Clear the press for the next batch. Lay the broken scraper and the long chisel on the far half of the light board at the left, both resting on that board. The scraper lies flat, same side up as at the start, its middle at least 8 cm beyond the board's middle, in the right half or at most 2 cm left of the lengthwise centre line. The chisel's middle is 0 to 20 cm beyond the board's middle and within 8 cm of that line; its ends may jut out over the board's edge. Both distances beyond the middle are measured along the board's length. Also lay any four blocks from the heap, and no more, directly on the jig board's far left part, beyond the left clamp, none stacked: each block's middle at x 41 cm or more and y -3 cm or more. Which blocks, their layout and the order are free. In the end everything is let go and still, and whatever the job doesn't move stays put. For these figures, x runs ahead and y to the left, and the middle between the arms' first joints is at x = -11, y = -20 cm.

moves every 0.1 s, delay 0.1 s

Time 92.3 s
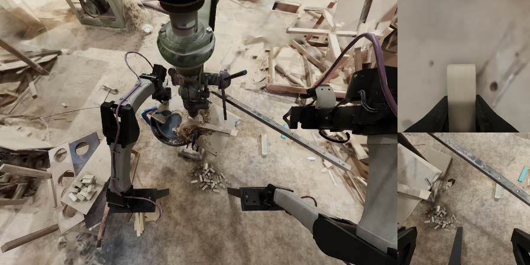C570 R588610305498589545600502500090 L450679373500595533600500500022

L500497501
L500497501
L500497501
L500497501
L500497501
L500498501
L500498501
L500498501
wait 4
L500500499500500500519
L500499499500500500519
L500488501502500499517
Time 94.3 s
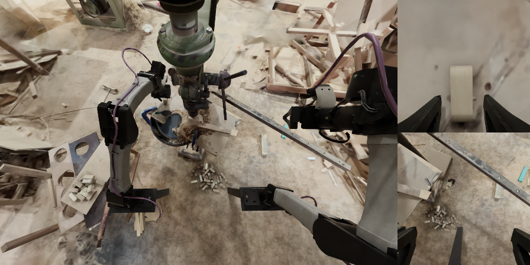C570 R588610305498589545600502500090 L451672374501593538600499500040

L502459499504527499500
L502471493500534500500
L504478487499539501505
L507480483499543501505
L509486475498547501505
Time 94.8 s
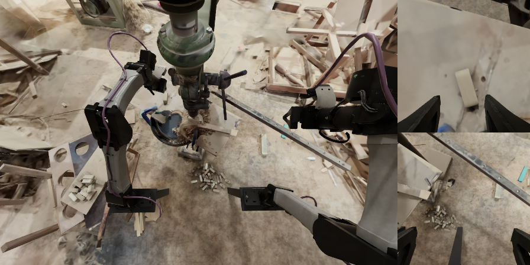C570 R588610305498589545600502500090 L449660375513591539595500469043

L510487470499549501500
L510491466499551500500
L509493463500552499500
L509496462499551499500
L509499461498550499500
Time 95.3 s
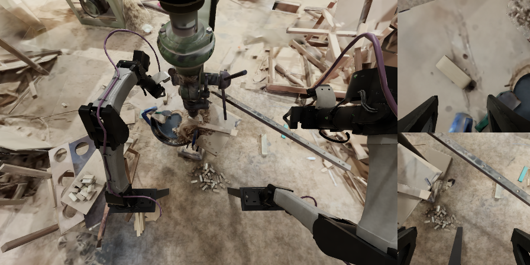C570 R588610305498589545600502500090 L449660366529593523559501419046

L509500465498547499506
L509501469498544498506
L508506474497538498500
L506515475494533498500
L505522473492525498500
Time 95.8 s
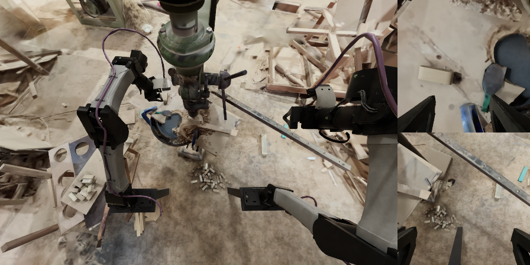C570 R588610305498589545600502500090 L450657359534593511517505402052

L505524471492517497500
L505523473493510496500
L505519477495506496500
L506503489500503496500
L506493496503502495500
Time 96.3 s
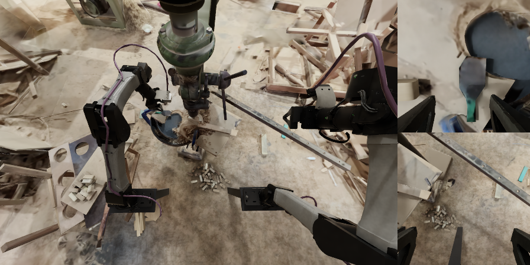C570 R588610305498589545600502500090 L450669351533594496500495400052

L507490498503501495500
L506493496501501495500
L506494494500501496500
L506494493499501496500
L506493492499501496500
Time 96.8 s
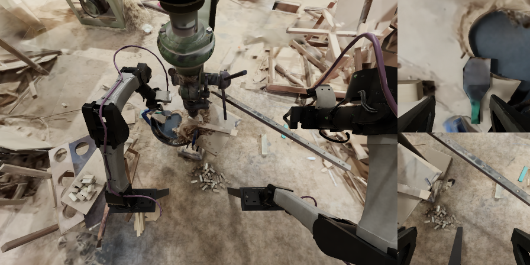C570 R588610305498589545600502500090 L450670352534594499499499400052

L506492492499501496500
L506492492499501496500
L506491492499501496500
L505491494499501496500
L504493495499501497500
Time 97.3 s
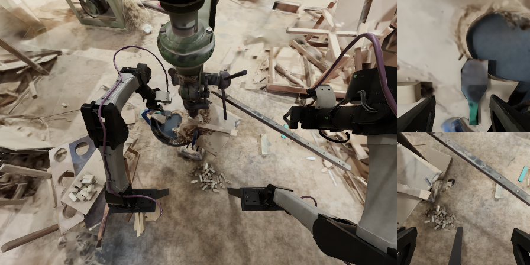C570 R588610305498589545600502500090 L451669351535594499498500400052

L503498496
L501501496
L500502497
L500502498
L499502499
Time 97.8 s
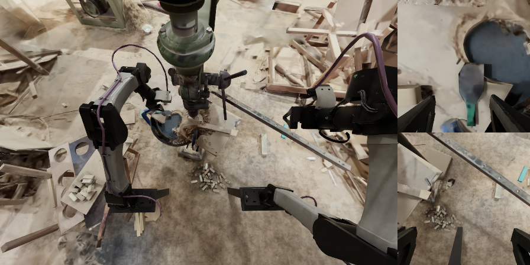C570 R588610305498589545600502500090 L452667351537593498497499400052

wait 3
L498509497500500501508
L497517494500500501508
L497522493500500500507
L497520499
L498513505505500500500
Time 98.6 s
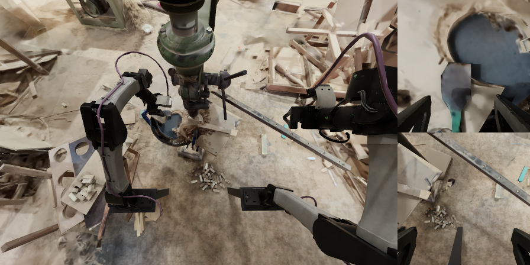C570 R588610305498589545600502500090 L451674346537593493497493400061

L499509508506500500500
L501504510506500500500
L501503510506500500500
L501502508505500500500
L501502506504500500500
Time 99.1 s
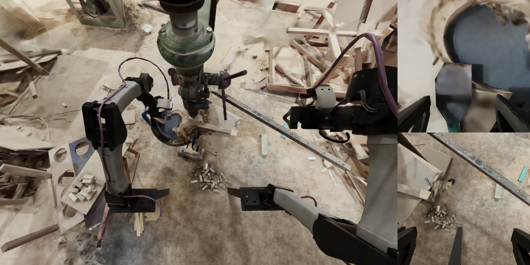C570 R588610305498589545600502500090 L451679346537593495497496400061

L501500506503500500500
L501498506503500500500
L501497506
L501497506
L501497506
L501497505
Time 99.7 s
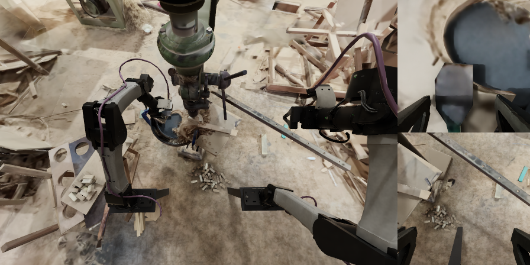C570 R588610305498589545600502500090 L451680346537593496497496400061

L501497505
L501497504
L501497503
L500497502
L500498502
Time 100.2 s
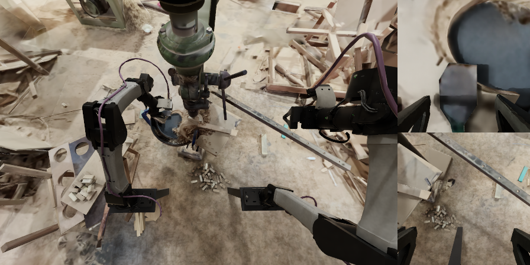C570 R588610305498589545600502500090 L451679347537593497497498400061

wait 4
L499504498
L499506497498500501500
L499507497
L499510495497500501500
L499513495496500501500
L499514494496500501500
L499517493495500501500
L498520493494500501500
L498521492494500501500
L498524491493500501500
L499527490493500501500
L499528489492500501500
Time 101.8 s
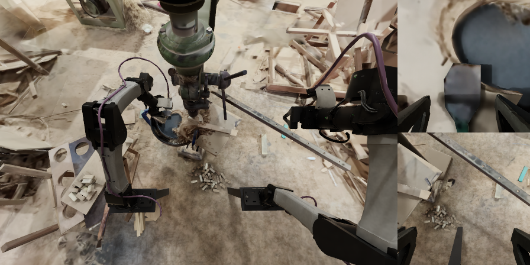C570 R588610305498589545600502500090 L451679348537593498497499400061

L499527490492500501500
L498525490493500501500
L498523491494500501500
L499521491494500501500
L499521491494500501500
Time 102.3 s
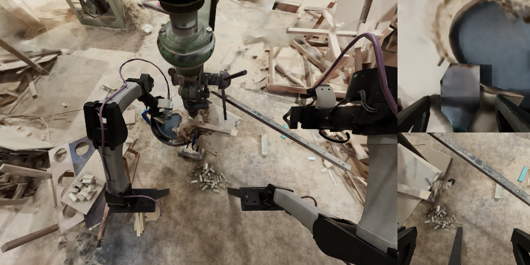C570 R588610305498589545600502500090 L451681347537593497497498400061

L500500500500500500500
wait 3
L500501500500500500460
L500501500500500500460
L500501500500500500460
L500501499500500500464
L500501499500500500464
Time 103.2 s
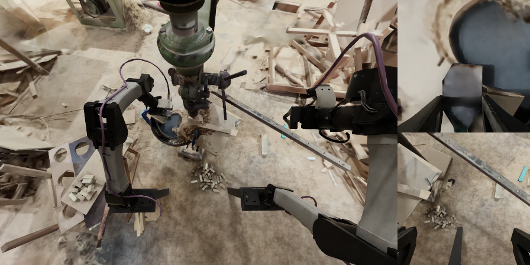C570 R588610305498589545600502500090 L451681347537593497497498400037

L500501499500500500464
hold
hold
hold
hold
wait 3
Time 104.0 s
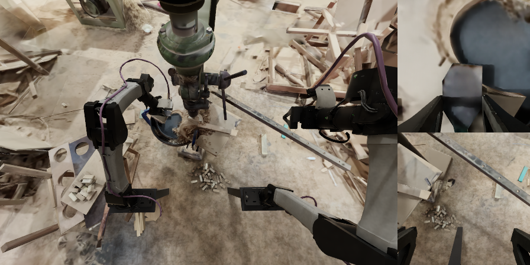C570 R588610305498589545600502500090 L451681347537593497497498400037

hold
L500490501501500500490
L501480503504500500490
L500467507507500499490
L500453510510500499490
L488439507510496499490
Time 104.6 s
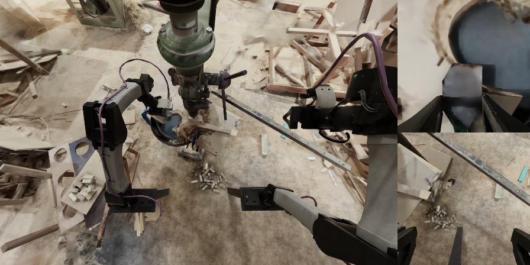C570 R588610305498589545600502500090 L451678347537593499497500400037

L476431500508493499490
L452445483505489499490
L432465468501486500490
L421485456499486499490
L422492459501488499490
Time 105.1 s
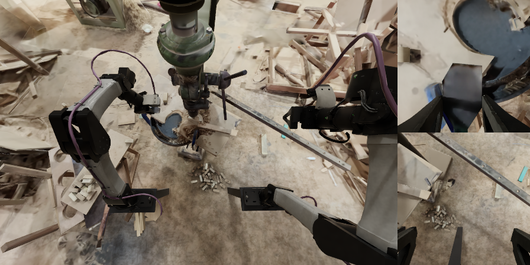C570 R588610305498589545600502500090 L436664341537593506509503400037

L425498463503490500490
L427500467505491500490
L428511472506491500490
L428521474506491501490
L432534479506492501490
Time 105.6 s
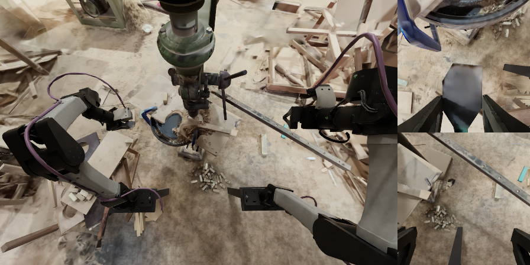C570 R588610305498589545600502500090 L404669321537593509530497405037

L435544484505492502490
L439559489503492501490
L442568491502492501490
L444570494502492502490
L443568496503491503490
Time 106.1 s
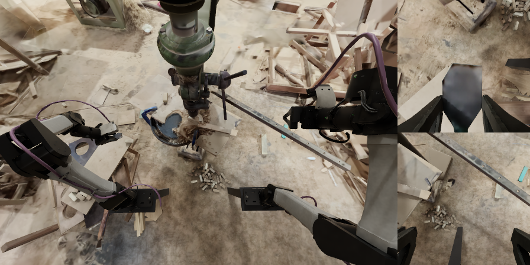C570 R588610305498589545600502500090 L380691311537592514545496411037

L445562501504492505490
L446558503504492506490
L457552504503493505490
L467550504502493504490
L478543504501494503490
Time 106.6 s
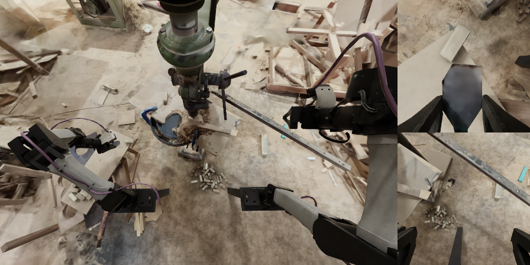C570 R588610305498589545600502500090 L363717308534592519556497417037

L484537504501495503490
L487530505501496503490
L488526505501497503490
L488522505501498503490
L490520504500498502490
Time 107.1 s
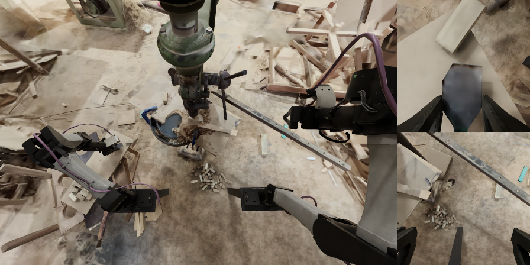C570 R588610305498589545600502500090 L361731308532592521559498419037

L491516503
L491513502
L492510502
L493508502
L493506501
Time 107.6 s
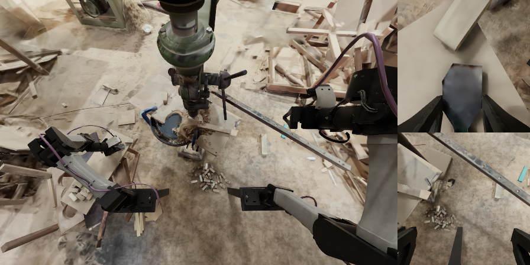C570 R588610305498589545600502500090 L360736309532592522560498420037

L494505501
L494504501
L494504501
L494504501
L495503500
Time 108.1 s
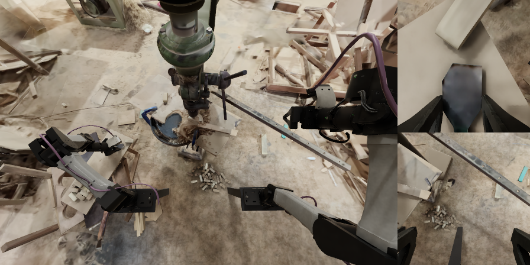C570 R588610305498589545600502500090 L360736309531593522560499420037

L497502498
L499501498
L501500498
hold
hold
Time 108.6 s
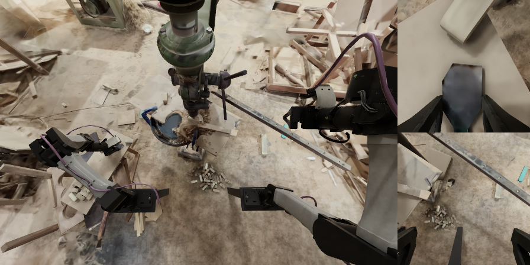C570 R588610305498589545600502500090 L358737309530593522561499421037

hold
hold
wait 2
L501499500500500500518
L500499500500500500518
L499489502500500500517
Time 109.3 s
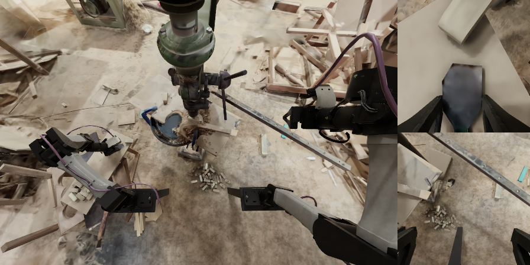C570 R588610305498589545600502500090 L359737309530593521561498421045

L498479503
L497474504500491500500
L495469506501483501500
L492467508502474503500
L487468512503468504500
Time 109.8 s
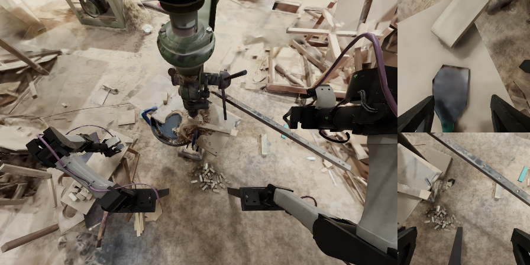C570 R588610305498589545600502500090 L362732306531593521570493429053

L486470515503464505500
L484472517504462506500
L485474518504461506500
L484475518504461507500
L486477521504461507500
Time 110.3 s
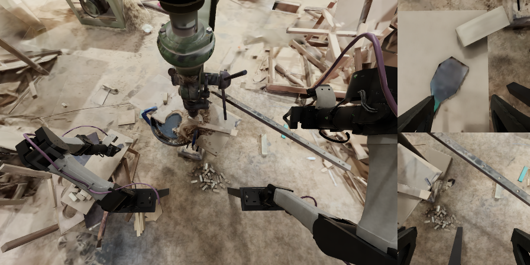C570 R588610305498589545600502500090 L363727305521594528592491462053

L487477522504461507500
L488479522504459507500
L489479522504456508500
L491481522504453508500
L492482523504452508500
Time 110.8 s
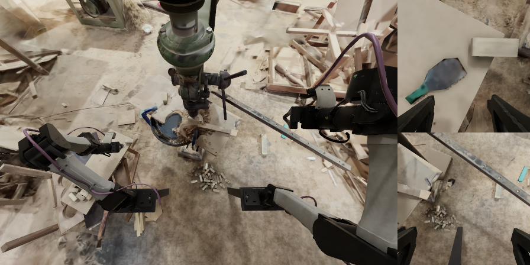C570 R588610305498589545600502500090 L367724307505595530599492509053

L493484524504450509500
L493485523505449509500
L496486523505448509500
L498487522505448509500
L498489521505449509500
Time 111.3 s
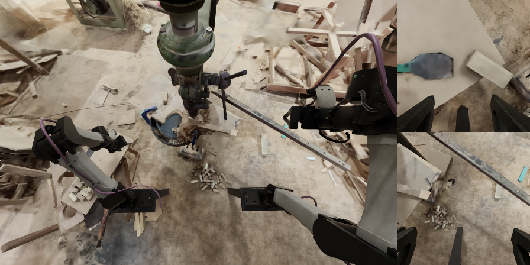C570 R588610305498589545600502500090 L373724311487597522580497560053

L499490520505450509500
L498492517504453508500
L500496511503456507500
L502501504501461505500
L504503499499465504500
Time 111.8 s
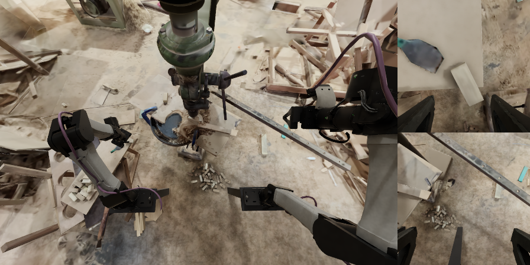C570 R588610305498589545600502500090 L377722319473595513539498592053

L503502498499471504500
L501501500499476505500
L500500500499481505500
L499500500500485505500
L498499499500489504500
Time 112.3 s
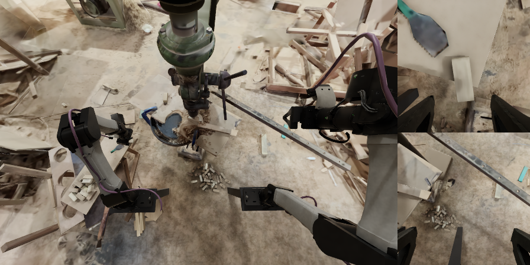C570 R588610305498589545600502500090 L379724320470595503509500600053

L497499499500492504500
L497499502500494505500
L497499503500495505500
L496499503500497505500
L496499502500498505500
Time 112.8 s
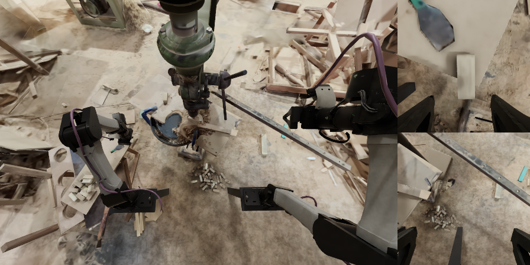C570 R588610305498589545600502500090 L380724319470595500500500600053

L495498502500499505500
L495498502500500505500
L496499503500500504500
L497499503
L497499503
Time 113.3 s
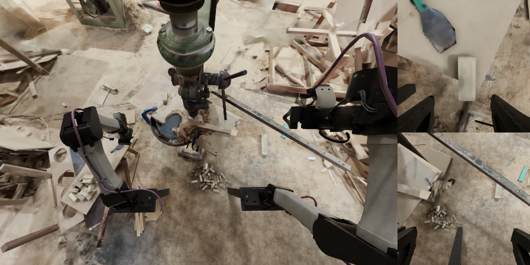C570 R588610305498589545600502500090 L380724319467594499499501600053

L498499502
L499499502
hold
hold
hold
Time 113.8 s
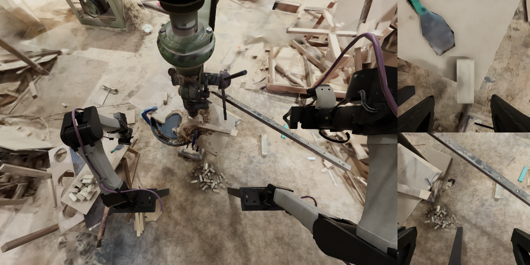C570 R588610305498589545600502500090 L379724320466594499499500600053

hold
L499509502
L498518503
L497526502
L497528499
L497523499
L496518500
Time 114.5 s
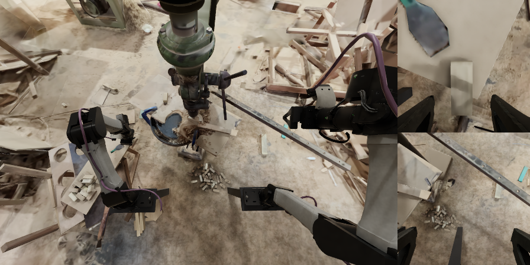C570 R588610305498589545600502500090 L379731321466594499499501600053

L496512501
L496510501
L496508500
L497507498
L497505497
